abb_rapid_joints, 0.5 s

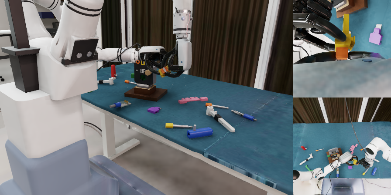R joints 81 -60 26 -78 118 74 -68, 336 -150 180, 4 81 -59, 9 -59 -80, 17, tips -9 100 116, -25 114 147, -24 69 86, -40 74 73, -55 78 62. L joints -69 -104 -6 -70 81 58 -21, 351 -136 175, -32 -78 -53, 70 -58 43, 39, tips -12 92 124, 3 128 151, 10 72 83, 28 75 80, 45 79 71. Camera -314 -648 377, 70 63 -35, 67 -74 0
T_ROB_R: MoveAbsJ [80.9,-60.3,25.9,-78.0,117.8,74.4,-68.3], vmax, fine, tool0;
T_ROB_R: g_MoveTo 17.3;
T_ROB_R: Set_thumb [-8.9,99.7,116.2];
T_ROB_R: Set_index [-25.5,114.5,146.6];
T_ROB_R: Set_middle [-23.9,68.8,86.0];
T_ROB_R: Set_ring [-39.5,74.4,73.4];
T_ROB_R: Set_little [-55.3,77.5,62.0];
T_ROB_L: MoveAbsJ [-69.1,-103.7,-6.3,-70.4,81.0,58.4,-20.9], vmax, fine, tool0;
T_ROB_L: g_MoveTo 38.7;
T_ROB_L: Set_thumb [-12.0,92.5,123.7];
T_ROB_L: Set_index [2.8,128.0,151.4];
T_ROB_L: Set_middle [10.2,72.4,83.2];
T_ROB_L: Set_ring [28.4,75.2,79.9];
T_ROB_L: Set_little [45.0,79.5,70.7];

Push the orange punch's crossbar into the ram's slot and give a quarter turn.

T_ROB_R: MoveAbsJ [84.5,-59.4,24.3,-82.4,114.2,73.1,-63.8], vmax, fine, tool0;
T_ROB_R: g_MoveTo 0.0;
T_ROB_R: Set_thumb [-9.0,99.6,116.4];
T_ROB_R: Set_index [-25.5,114.2,146.5];
T_ROB_L: MoveAbsJ [-72.7,-98.7,-6.1,-73.3,79.9,52.7,-23.9], vmax, fine, tool0;
T_ROB_L: g_MoveTo 0.0;
T_ROB_L: Set_index [2.9,127.4,151.3];
